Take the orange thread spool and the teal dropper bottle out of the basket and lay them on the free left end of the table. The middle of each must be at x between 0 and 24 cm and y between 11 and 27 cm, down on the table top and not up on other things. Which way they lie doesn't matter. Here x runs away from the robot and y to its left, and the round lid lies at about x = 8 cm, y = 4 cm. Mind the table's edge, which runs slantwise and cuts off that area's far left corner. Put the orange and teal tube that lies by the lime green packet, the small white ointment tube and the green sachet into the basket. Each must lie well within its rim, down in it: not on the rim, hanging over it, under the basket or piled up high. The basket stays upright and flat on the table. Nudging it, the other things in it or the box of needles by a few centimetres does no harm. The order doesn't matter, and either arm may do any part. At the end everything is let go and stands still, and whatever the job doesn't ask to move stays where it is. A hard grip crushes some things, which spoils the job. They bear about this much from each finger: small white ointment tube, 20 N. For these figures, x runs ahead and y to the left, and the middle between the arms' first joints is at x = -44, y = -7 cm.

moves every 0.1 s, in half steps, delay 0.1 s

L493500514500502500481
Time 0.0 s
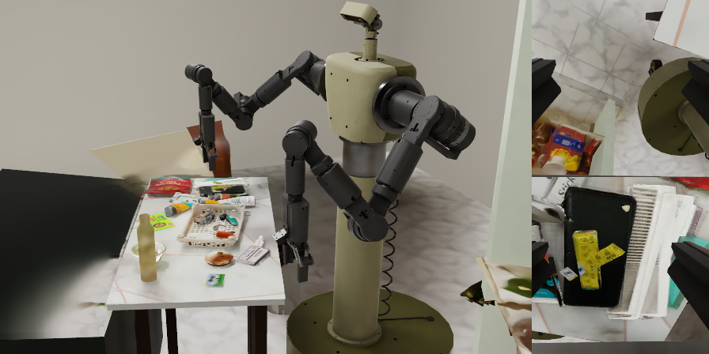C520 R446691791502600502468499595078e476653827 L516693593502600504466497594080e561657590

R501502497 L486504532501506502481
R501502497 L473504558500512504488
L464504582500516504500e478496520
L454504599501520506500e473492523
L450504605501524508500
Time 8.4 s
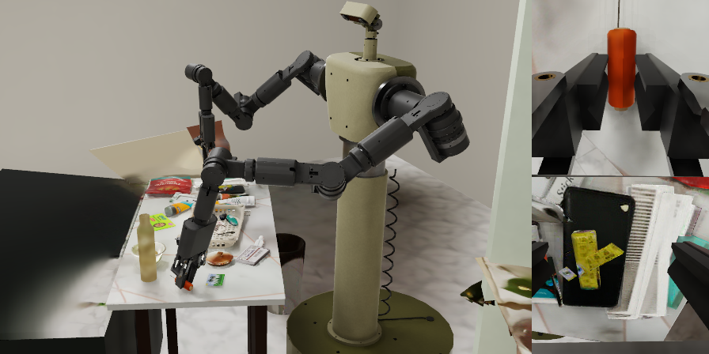C520 R446691791502600502468498595078e476653827 L443709614473594521564501577023e537629599

L501486502500500500533
L503470501500500500514
L510452502497510499500
L518438505492522497500
L526460508487538495500
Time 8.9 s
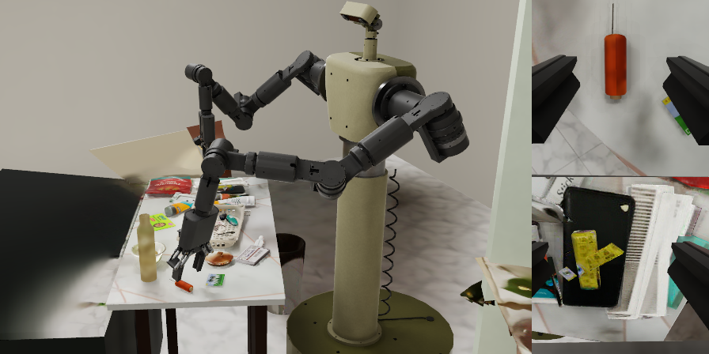C520 R446691791502600502468498595078e476653827 L446702615476595521568501573059e536627598

L533488511482550493500
L537498514482552493500
L536500512482552493500
L535500511482552493500
L536500512482552493500
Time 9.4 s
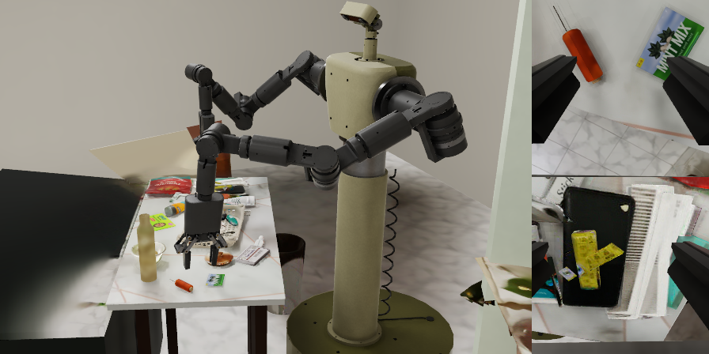C520 R446691791502600502468498595078e476653827 L455699617491599512594505533059e533620602

L533502511483546492500e493510525
L528502509486542493500e494512522
L521502508489530496500
L513502505495518498500
L505500502497508499500
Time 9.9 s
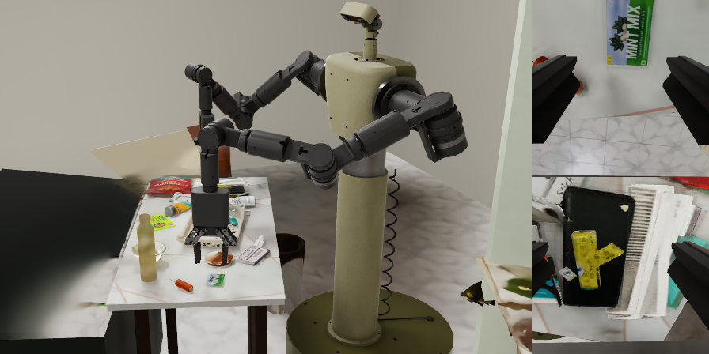C520 R446691791502600502468498595078e476653827 L462699620499600501600501495059e531620607

hold
hold
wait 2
L501510506
L504520514
L505538522500498500500
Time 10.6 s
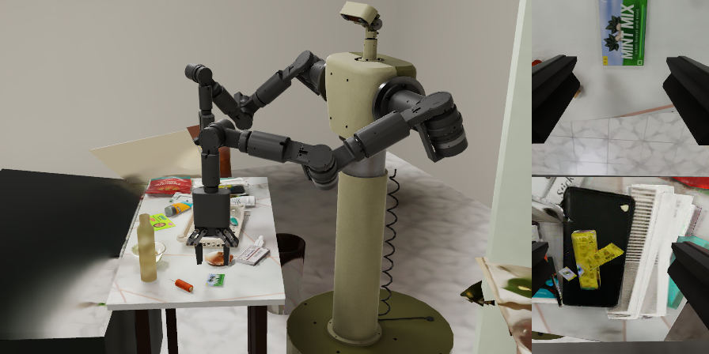C520 R446691791502600502468498595078e476653827 L463700621500600499600500493059e531622607

L505554526
L504552518
L501544506
L501532502
L500524500
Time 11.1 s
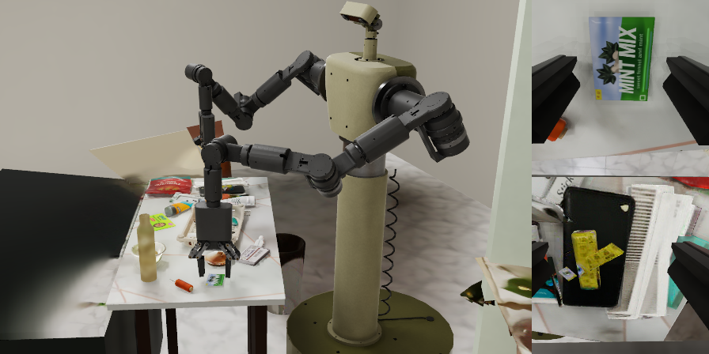C520 R446691791502600502468498595078e476653827 L463712625499600499600501494059e532628610

L500512500
hold
hold
hold
L500500500500498500477
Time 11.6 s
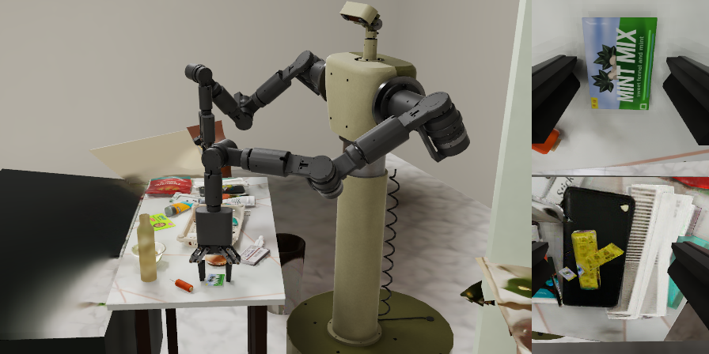C520 R446691791502600502468498595078e476653827 L463714625500600500600500494059e532629610

L500500500500498500477
L500500500500500500485
L500500500500500500495
L500500500500500500495
L500500500500500500495
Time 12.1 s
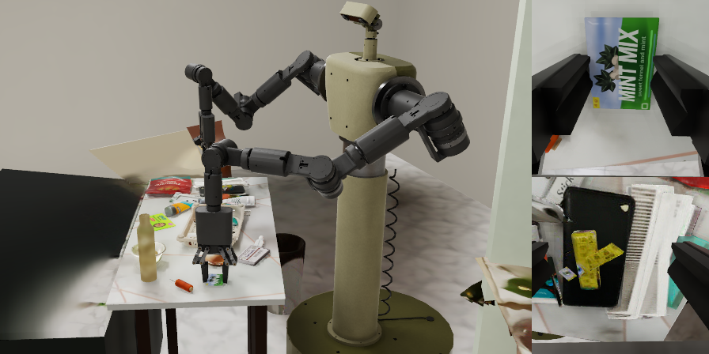C520 R446691791502600502468498595078e476653827 L463714625500600499600500494042e532628610

L500488500500500500505
L500476500
L500458500
L500444500
L500454500
L500468500
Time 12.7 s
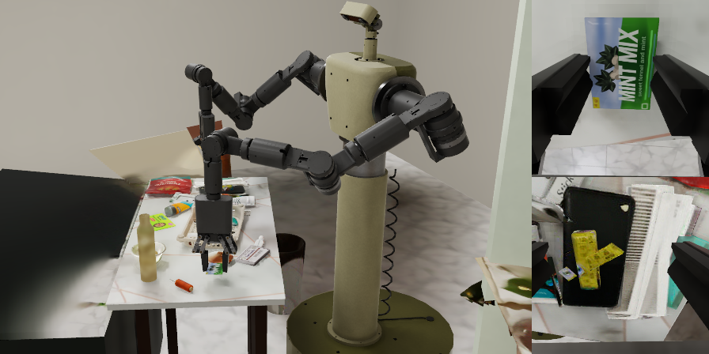C520 R446691791502600502468498595078e476653827 L463705626499600499600500494042e531625609

L500484500
L500496500
hold
hold
L497496512503492501500
L493494525503484503500
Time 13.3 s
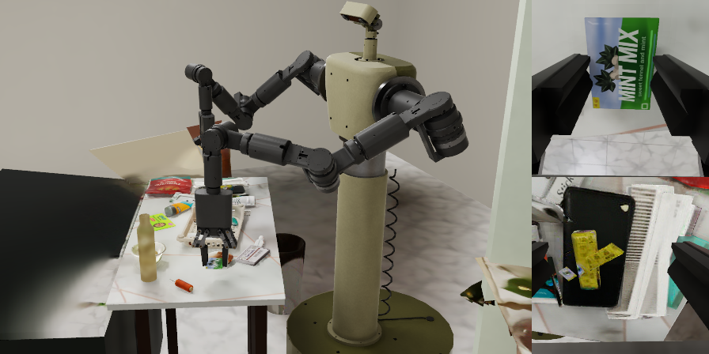C520 R446691791502600502468498595078e476653827 L463702626499600500600501495042e531624609

L488488547507474506500
L483482566511462506500
L479482581514454507500
L474482590515450509500
L476488594515450509500
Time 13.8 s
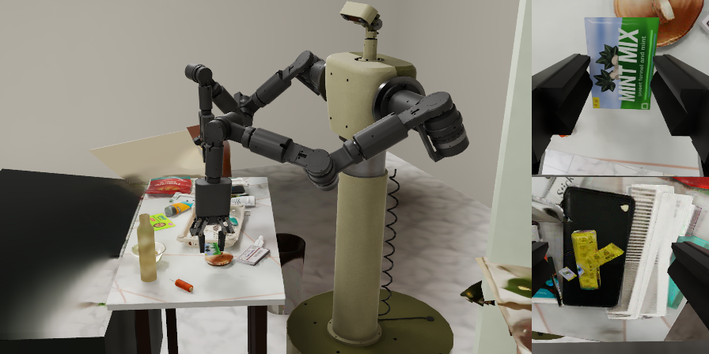C520 R446691791502600502468498595078e476653827 L459697642492599508595505532042e531626614

L476494594513448510500
L476500594514448511500
L476502594516448511500
L476502594515448509500e501514537
L474502595513450510500e498508540
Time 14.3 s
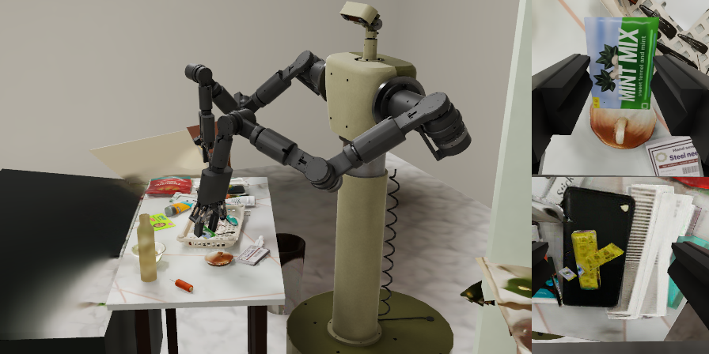C520 R446691791502600502468498595078e476653827 L452697667477596514564505576042e531634625

L476512589513452510500
L478522589513454510500
L488540551507474506500
L497552519503492503500
L499544503
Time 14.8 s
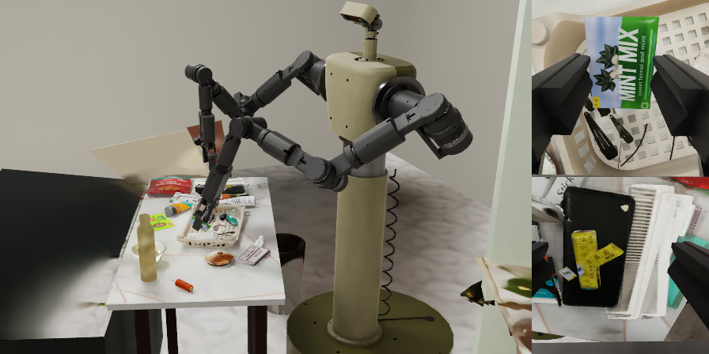C520 R446691791502600502468498595078e476653827 L446702688464592514533499594042e533638636

L501530502
L500514500
hold
hold
hold
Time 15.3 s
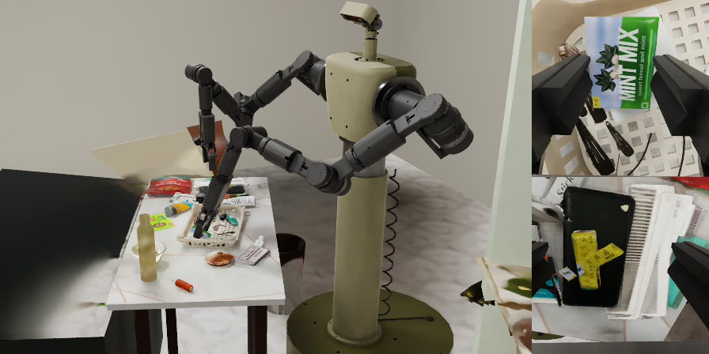C520 R446691791502600502468498595078e476653827 L447708688464592514532498595042e534641636

R503502488497492499500 L499498498498500501514
R507502475494486501500 L500498500498500501513
R513502450489472500500 L503484497500500500511
R519504430484458498500e496492502 L504468494
R522506416479450498500e495490502 L522456471500496496500
